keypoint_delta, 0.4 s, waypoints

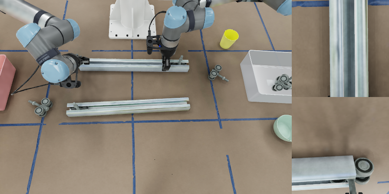R -280 743 541, -5 71 70, -100 -7 -1, 18. L 134 789 550, 0 100 0, -2 0 100, 54. Camera 814, 5 91 42, 100 -5 0

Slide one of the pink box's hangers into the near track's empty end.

R545500501482499500517501500 L500500500501500459499500540
